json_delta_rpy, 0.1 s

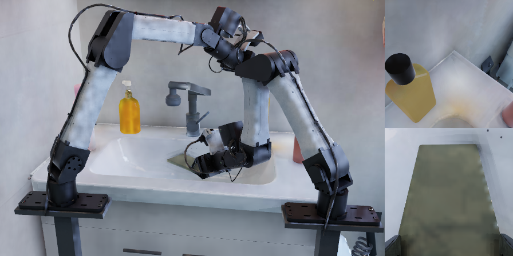R 335 5 95, 62 63 -46, 71 -70 1, 65. L 391 -145 382, 57 -64 -52, -75 -66 0, 92. Camera -853 -76 659, 93 9 -35, 9 -100 0

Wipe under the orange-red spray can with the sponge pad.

{"right": {"position": {"x": 2.0, "y": 4.7, "z": -18.5}, "rotation": {"roll": 0.6, "pitch": -0.2, "yaw": 6.1}, "grip": 0.26}, "left": {"position": {"x": 8.1, "y": 10.7, "z": 10.7}, "rotation": {"roll": -0.3, "pitch": -0.1, "yaw": 1.4}, "grip": 0.94}}
